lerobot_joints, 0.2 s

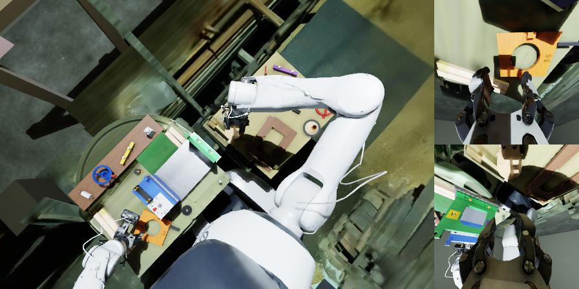R joints 58 -23 -77 -112 89 56 21, 286 -328 209, -14 23 -96, -81 -58 -2, 42. L joints -22 -28 57 -110 24 -16 -32, 303 303 116, 3 -17 -98, -93 -36 4, 63. Camera 231 -151 1132, 7 -8 -99, -73 -68 0
{"right_j1.pos": 58.1, "right_j2.pos": -23.4, "right_j3.pos": -77.2, "right_j4.pos": -111.7, "right_j5.pos": 89.2, "right_j6.pos": 56.0, "right_j7.pos": 21.3, "right_grip.pos": 35, "left_j1.pos": -21.9, "left_j2.pos": -28.1, "left_j3.pos": 57.4, "left_j4.pos": -109.9, "left_j5.pos": 24.3, "left_j6.pos": -15.8, "left_j7.pos": -32.3, "left_grip.pos": 52}

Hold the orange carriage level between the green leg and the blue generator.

{"right_j1.pos": 61.7, "right_j2.pos": -19.6, "right_j3.pos": -80.4, "right_j4.pos": -112.2, "right_j5.pos": 89.1, "right_j6.pos": 57.4, "right_j7.pos": 19.8, "right_grip.pos": 36, "left_j1.pos": -21.9, "left_j2.pos": -28.1, "left_j3.pos": 57.4, "left_j4.pos": -109.9, "left_j5.pos": 24.3, "left_j6.pos": -15.8, "left_j7.pos": -32.3, "left_grip.pos": 52}
